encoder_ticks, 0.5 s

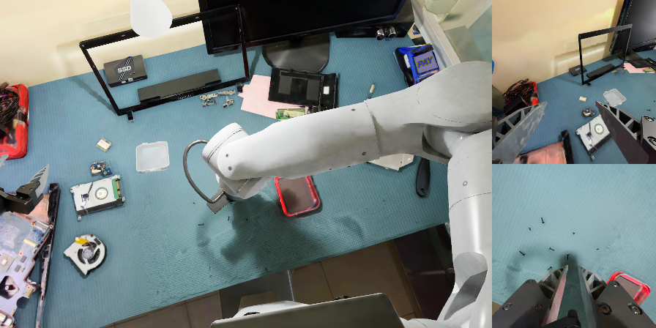R joints -16 -68 -17 -106 146 32 -69, 279 21 46, 3 1 -100, 56 -83 1, 16. L joints 138 -43 -134 -112 -39 27 -37, 360 401 177, 76 -30 -57, -38 -92 -3, 78. Camera 110 29 824, 29 -4 -96, -15 -99 0
1871,1269,1855,836,3708,2408,1260,16,3622,1561,527,773,1607,2354,1631,78

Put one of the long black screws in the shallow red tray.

1869,1227,1843,872,3720,2403,1270,15,3622,1561,527,773,1607,2354,1631,78
